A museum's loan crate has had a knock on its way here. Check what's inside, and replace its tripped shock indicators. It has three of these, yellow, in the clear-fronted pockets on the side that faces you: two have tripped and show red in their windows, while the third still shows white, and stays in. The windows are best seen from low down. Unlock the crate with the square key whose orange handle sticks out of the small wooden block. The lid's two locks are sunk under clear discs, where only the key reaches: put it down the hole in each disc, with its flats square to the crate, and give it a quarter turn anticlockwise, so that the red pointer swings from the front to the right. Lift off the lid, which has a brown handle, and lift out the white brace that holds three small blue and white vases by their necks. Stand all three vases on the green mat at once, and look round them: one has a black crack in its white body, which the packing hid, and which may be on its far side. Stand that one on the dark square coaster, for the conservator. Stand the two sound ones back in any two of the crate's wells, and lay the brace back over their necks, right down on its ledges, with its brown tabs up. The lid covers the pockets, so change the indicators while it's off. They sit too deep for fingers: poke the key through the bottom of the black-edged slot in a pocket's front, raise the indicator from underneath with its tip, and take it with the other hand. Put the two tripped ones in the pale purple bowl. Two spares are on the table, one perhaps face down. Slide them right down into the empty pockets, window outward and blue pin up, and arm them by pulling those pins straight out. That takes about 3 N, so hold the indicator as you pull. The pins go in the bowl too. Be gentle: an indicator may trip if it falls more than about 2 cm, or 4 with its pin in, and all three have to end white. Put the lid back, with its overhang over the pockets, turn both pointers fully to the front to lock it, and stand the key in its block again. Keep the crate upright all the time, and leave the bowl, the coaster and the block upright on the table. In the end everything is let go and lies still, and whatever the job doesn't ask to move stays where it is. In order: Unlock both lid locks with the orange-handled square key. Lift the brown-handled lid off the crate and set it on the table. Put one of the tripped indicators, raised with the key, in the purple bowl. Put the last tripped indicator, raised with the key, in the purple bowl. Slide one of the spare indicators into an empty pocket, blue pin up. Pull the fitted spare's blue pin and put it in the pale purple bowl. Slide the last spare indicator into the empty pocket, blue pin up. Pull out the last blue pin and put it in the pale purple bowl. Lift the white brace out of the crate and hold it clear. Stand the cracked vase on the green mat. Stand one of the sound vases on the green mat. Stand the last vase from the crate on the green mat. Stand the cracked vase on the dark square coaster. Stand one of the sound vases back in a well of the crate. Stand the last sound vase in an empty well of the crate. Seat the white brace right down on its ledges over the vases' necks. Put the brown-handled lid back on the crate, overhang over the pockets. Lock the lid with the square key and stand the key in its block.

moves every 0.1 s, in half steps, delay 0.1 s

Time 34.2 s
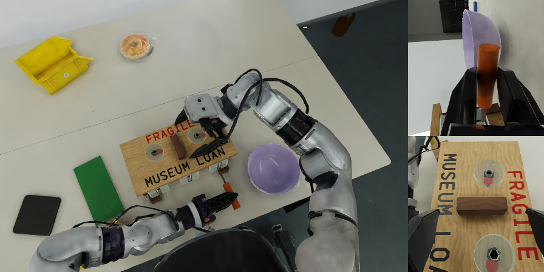C565 R484635309428560465458501591082e553613291 L517658288587526543476597491016e440621250

hold
hold
hold
hold
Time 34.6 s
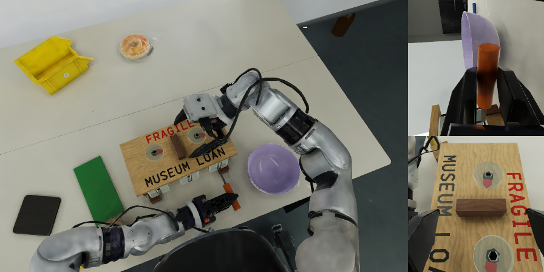C565 R484635309428560465458501591082e553612291 L518658287587526542476597490016e440621250

R498504499
R495510496
R488520493
R483530487
R481534487499500502500
R484532490
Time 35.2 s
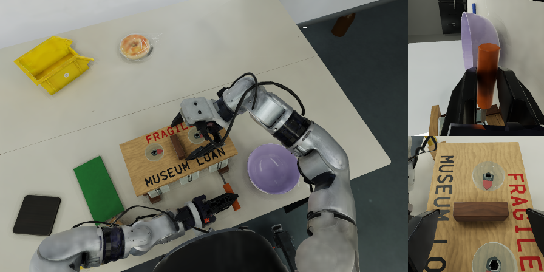C565 R482639308427559466458501591082e552614291 L518658287587526542476597490016e440621251

R488524491
R492516493
R498512495
R499510497
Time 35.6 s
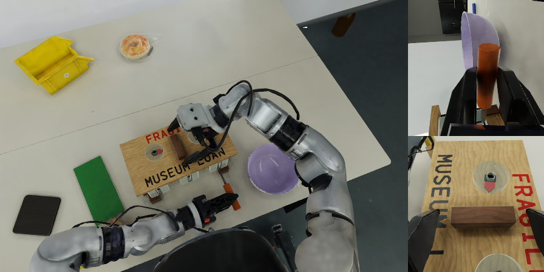C565 R480641307426558466458501591082e552616291 L518658287587526542476597490016e440621251

R499508497501498498460
R499508497501498498460
R501506498501498498460
R501504498501500498460
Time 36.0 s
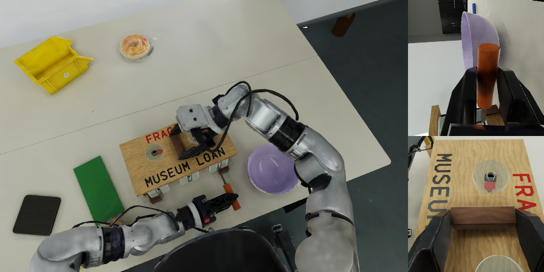C565 R480641307426558466458501591056e551616291 L518658287587526542476597490016e440621251

R501504498501500498460
R501504498501500498460
hold
R501502498
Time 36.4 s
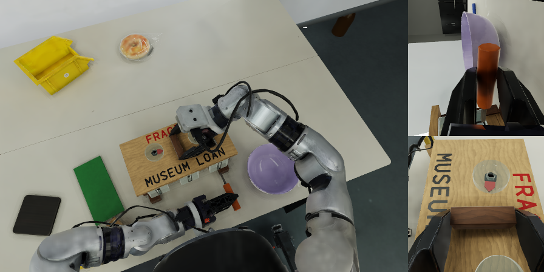C565 R480641307427559466458500591056e551616291 L518658287587526542476597490016e440621251

R501496498
R501492498
R501486498
R501480498
R500468500
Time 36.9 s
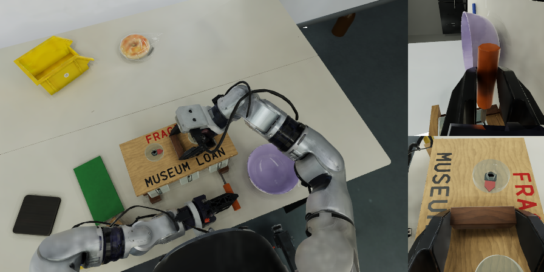C565 R480641307427560467459500591056e551616291 L518658287587526542476597490016e440621251

R500458500
R500444500
R498436499500498506490
R497440501499498508490
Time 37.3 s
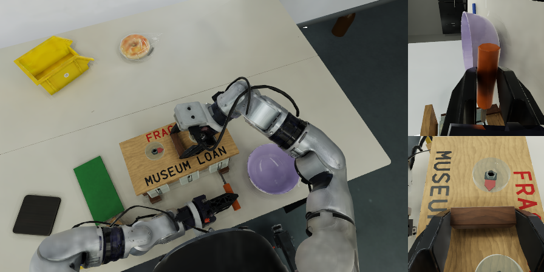C565 R481638307429562466459502591056e551614291 L518658287587526542476597490016e440621251

R495450502501500509490
R497462503501500509490
R496468505502500507490
R495470502502498507490
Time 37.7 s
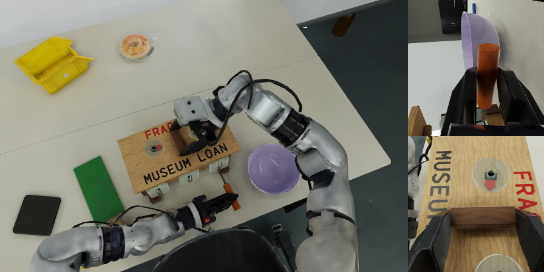C565 R481634307429562466458503591056e551611292 L518658287587526542476597490016e440621251

R495472502502500507490
R495474502502500507490
R495474502502500507490
R495478502502500507490
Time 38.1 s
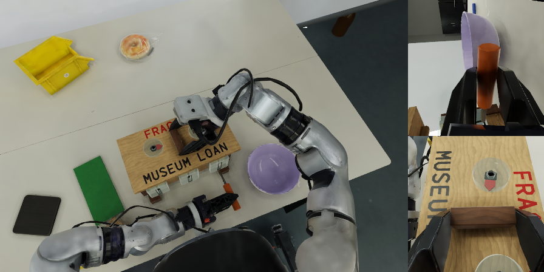C565 R481633307429561465458503591056e551611292 L518658287587526542476597490016e440621251

R497486501
R499494502
hold
hold
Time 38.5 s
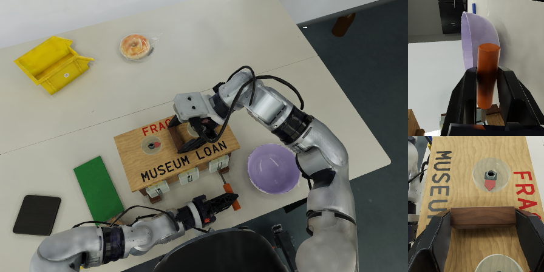C565 R480631307427560466458501591056e551610292 L518658287587526542476597490016e440621251

hold
hold
R504500506500506500490
R510500512500512500490
R526504529498528499490
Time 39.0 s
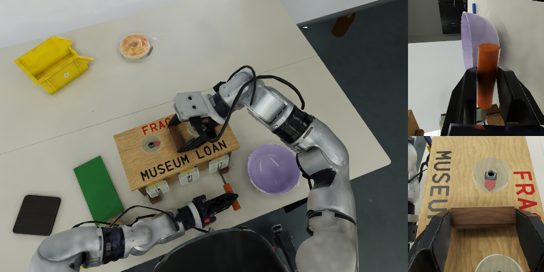C565 R481630308426559469461500592056e553610292 L518658287587526542476597490016e440621251

R538508542496542499490
R551508557497556497490
R559506566496562499490
R573506580498566499490
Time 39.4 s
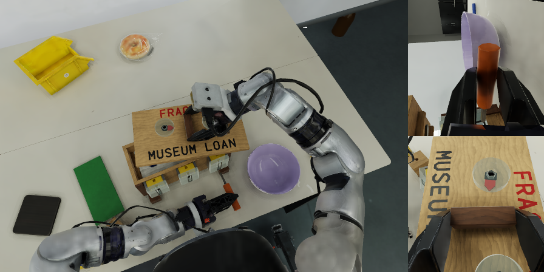C565 R488631317421560488486501599056e558611290 L518658287587526542476597490016e440621251

R580506591498566499490
R589506601499568497490
R596508605498568499490
R600522605499570497490
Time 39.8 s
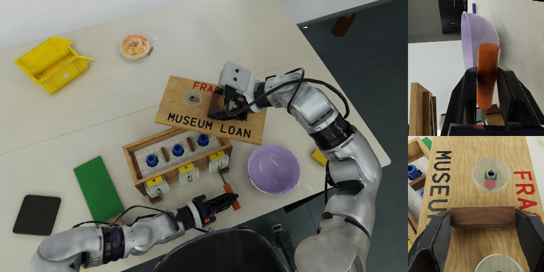C565 R503632334423561520526502596056e564611287 L518658287587526542476597490016e440621251

R595532601499570497490
R583552588499570497490
R574570578497568497490
R562584563497560497490
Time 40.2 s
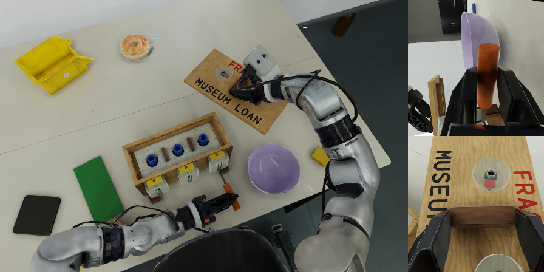C565 R520641352441562552568503573056e564616285 L518658287587526542476597490016e440621251

R555588554499554496490
R539592538502536494490
R528590527505524493490
R518580515507510494490
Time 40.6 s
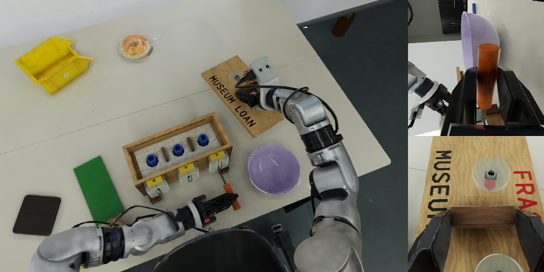C565 R526655358454564562583505555056e560623284 L518658287587526542476597490016e440621251

R510572508505502493490
R506554502505498493490
R504540501505498493490
R503524499505496493490
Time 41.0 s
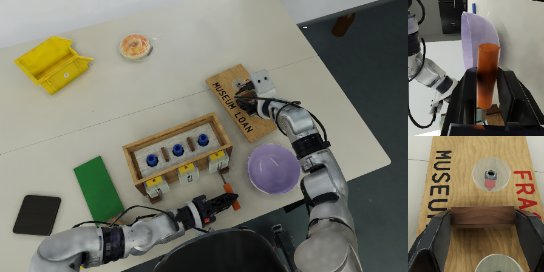C565 R528667359458563565586505551056e558627283 L518658287587526542476597490016e440621251

R501516498503496492490
R499512496502496494490
R499510496500496494490
R498510495500496494527
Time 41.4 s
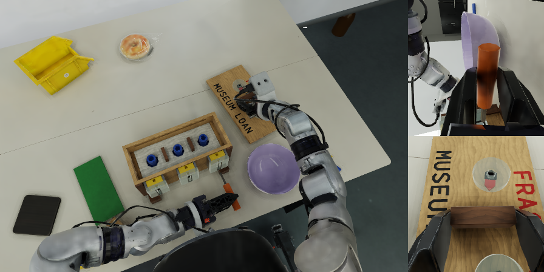C565 R528668360458562566586504551056e557628283 L518658287587526542476597490016e440621251

R499510496500496494527
R500510494500496494522
R501516492496496492500
R501512492498498495500
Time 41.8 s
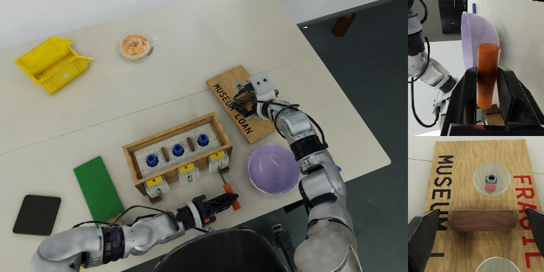C565 R527667360457561567585502553081e557628283 L518658287587526542476597490016e440621251

R505512493
R501506496
R503504499
R503504499
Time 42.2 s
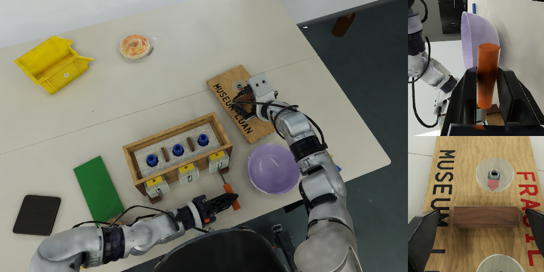C565 R528669359458563566585501553081e557628283 L518658287587526542476597490016e440621251

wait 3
R501494498 L502498501
R501486498
R501466496
R504448495 L503496499
R502424484496492494500 L503496499
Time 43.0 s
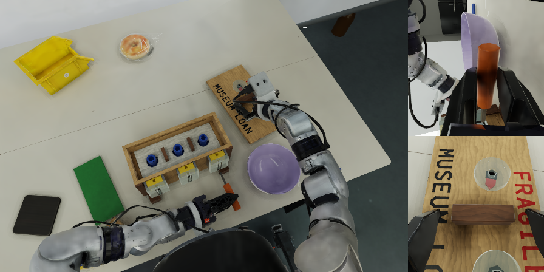C565 R529666359459563566585499553081e559627283 L518658287587526542476596490016e440621251

R497410473492484486500 L503496499
R492396459484472473460
R484394445479462465460
R489402438473458456467
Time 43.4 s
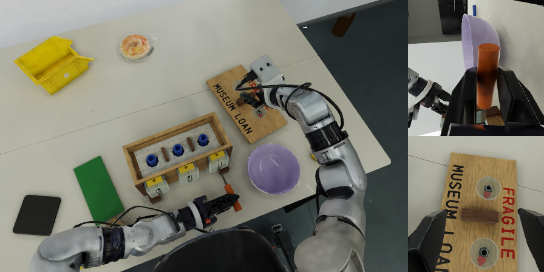C565 R528644354460572557575490565048e562613286 L518658287587526542476597490016e440621251

R496416435471458451486
R505430440471460451495
R514440445472464454500
R512464445477464470500
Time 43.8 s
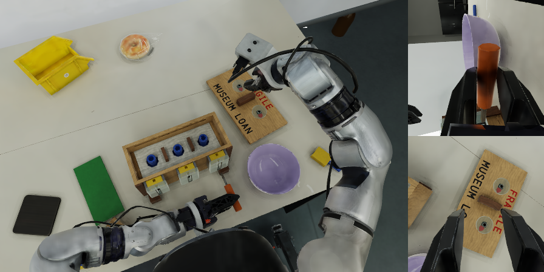C565 R524627345465586537552485584034e560596289 L518658287587526542476597490016e440621251

R507480445481460487500
R491504437484450513500
R471512434489442534500
R457518425488436551500
